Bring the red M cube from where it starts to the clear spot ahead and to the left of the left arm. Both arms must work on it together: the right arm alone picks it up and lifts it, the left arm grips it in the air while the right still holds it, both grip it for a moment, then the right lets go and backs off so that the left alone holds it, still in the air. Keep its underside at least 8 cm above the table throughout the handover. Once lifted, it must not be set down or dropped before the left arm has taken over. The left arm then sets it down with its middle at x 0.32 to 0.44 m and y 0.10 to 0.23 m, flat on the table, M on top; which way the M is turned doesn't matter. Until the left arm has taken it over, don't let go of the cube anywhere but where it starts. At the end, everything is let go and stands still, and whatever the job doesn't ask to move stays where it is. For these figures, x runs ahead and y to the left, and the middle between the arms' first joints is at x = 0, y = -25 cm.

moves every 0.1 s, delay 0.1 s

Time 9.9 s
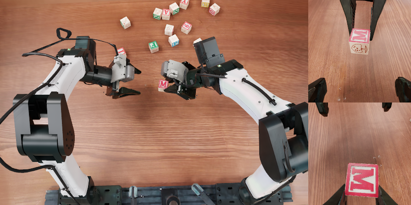C572 R504697333428569506511504599029 L483694331588547500499501400067

R483492498501492504490 L510498493496502496500
R484493497501492504490 L510499493496502496500
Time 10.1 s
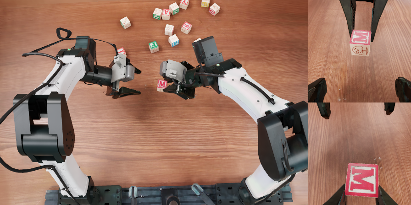C572 R503697333428569505510504599029 L483694331588547500499500400067

R487493497501494504490 L510498493497502496500
R490493498501495504490 L508499494497501497500
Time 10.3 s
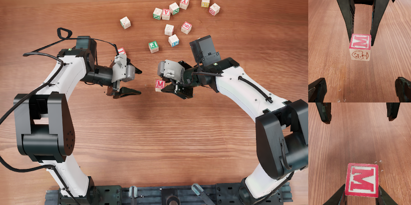C572 R502697333427569504508503600029 L485694330589545498498500400067

R492493498501495504490 L504500495497500498500
R492493498501495504490 L501501496
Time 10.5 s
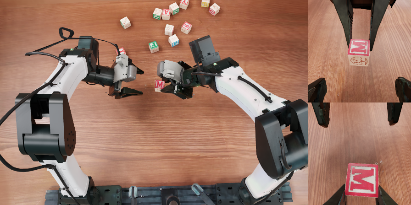C572 R502697333427569504508503600029 L486694330590544497498498400067

R492493498501495503490 L500501497
R492493498501496503490
